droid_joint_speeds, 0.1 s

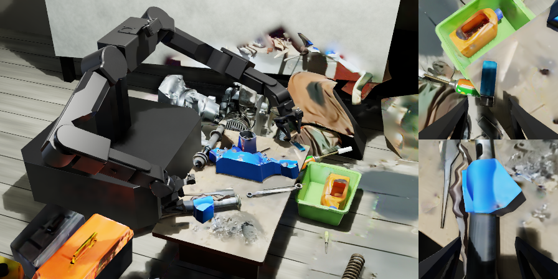R joints -29 74 68 -103 -77 2 27, 339 -333 57, 38 38 -84, 46 -87 -19, 66. L joints 50 -29 -54 57 43 -16 -50, 610 229 58, 47 -19 -86, -59 -79 -15, 48. Camera 879 -1521 1215, -29 77 -56, 94 35 0

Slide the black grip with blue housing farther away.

[0.01, -0.06, 0.01, 0.04, 0.03, -0.02, -0.01, 0.32, -0.02, -0.06, 0.03, 0.14, 0.03, 0.05, -0.07, 0.50]
